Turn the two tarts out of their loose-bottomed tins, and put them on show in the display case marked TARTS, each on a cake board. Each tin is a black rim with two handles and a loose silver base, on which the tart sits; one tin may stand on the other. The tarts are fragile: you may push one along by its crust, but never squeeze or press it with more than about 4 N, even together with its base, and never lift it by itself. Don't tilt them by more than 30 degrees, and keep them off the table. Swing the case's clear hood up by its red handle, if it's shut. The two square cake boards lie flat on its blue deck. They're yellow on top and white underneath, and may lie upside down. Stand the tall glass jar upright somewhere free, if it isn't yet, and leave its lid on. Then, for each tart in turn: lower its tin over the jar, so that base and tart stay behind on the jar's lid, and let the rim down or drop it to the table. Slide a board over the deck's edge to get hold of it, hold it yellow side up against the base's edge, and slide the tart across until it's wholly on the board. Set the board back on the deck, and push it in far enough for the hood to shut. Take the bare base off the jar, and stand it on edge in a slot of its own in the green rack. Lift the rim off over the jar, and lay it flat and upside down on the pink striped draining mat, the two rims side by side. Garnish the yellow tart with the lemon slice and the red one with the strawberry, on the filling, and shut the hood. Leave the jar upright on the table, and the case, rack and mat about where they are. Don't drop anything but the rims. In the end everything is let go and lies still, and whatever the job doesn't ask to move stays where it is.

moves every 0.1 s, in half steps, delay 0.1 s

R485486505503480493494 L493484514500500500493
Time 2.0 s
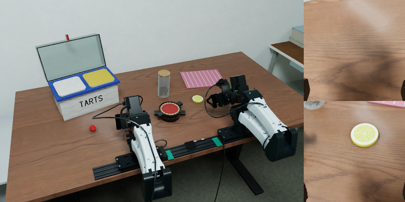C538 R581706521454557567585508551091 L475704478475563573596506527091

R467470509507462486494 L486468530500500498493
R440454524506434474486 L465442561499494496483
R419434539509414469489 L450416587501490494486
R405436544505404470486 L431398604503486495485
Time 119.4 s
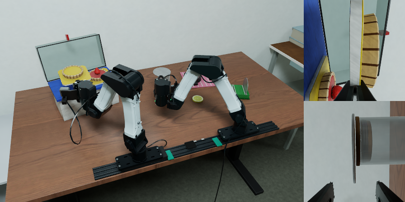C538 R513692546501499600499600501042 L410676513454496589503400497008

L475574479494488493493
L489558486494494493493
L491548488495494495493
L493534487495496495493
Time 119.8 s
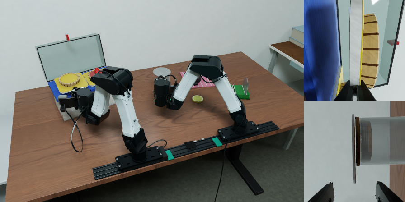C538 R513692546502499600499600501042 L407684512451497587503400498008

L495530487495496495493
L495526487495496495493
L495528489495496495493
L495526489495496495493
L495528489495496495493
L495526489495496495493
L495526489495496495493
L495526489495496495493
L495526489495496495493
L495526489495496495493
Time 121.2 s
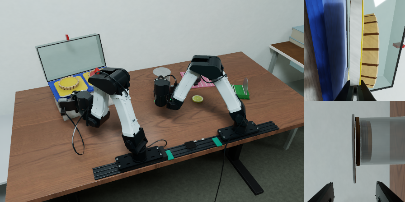C538 R513692546502499600499600501042 L406688510449499586501400499008

hold
hold
R499502523500496500488 L498510498
R496504546500494498488 L498518498
R496504554500494498493 L498524498
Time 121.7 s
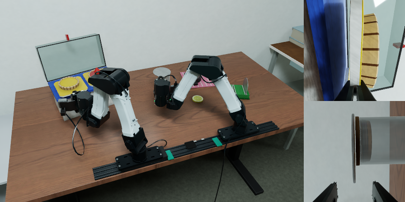C538 R512692546501499600499600501033 L406689510449499586502400500008

R501502557500498498500 L500526498
R502500545 L500520498
R503500532500498498500 L500518498
R504496518500500500472 L500510500500500498527
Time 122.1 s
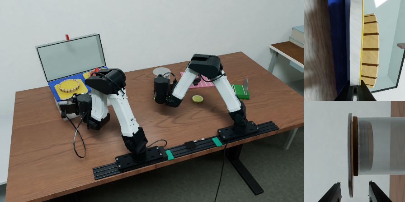C538 R512692553500500600500600500029 L406693510449499586501400500008

R503494505500502502472 L500504502500500498527
R505494503500502502493 L500504502500500498518
R509500504
R510500506
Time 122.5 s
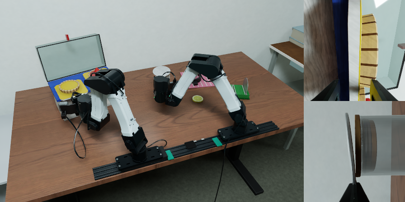C538 R512692554500500600500600500003 L406693510448499586501400500033

R510500508
R510500508 L518498490496506501500
R510500506 L534492478495510505500
R520472496 L543492464484512518500
R529444483 L545484461477516534500
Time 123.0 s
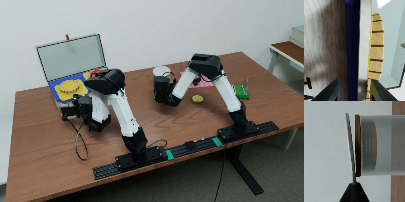C538 R512692554500500600500600500003 L408695507449502586500400503033

R568422491494502475498 L528472477460518567510
R602402499492500455498 L513464495446522594510
R631396509488498437498 L508462500434524607511
R643406515483496424498 L502458500432524614507
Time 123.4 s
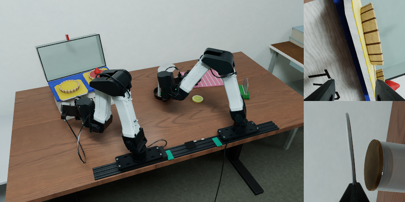C538 R521684551500506600523597494003 L411695502453510588524406524044

R649432515477492419498 L497454497430522616511
R647448514474486420498 L490458494428520615508
R648470511468478421498 L494474493428520609510
R645486508462472423498 L496484491429520604507
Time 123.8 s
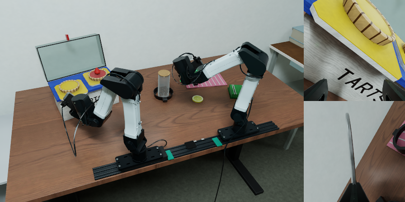C538 R546674554504521598565574481003 L412695500456524587564441549058

R643504505458466425498 L494486493438518590509
R636518504457460430498 L493478495444516580506
R631534501457456436498 L491468506462512558500
R623546499458450442498 L488462517477510542500
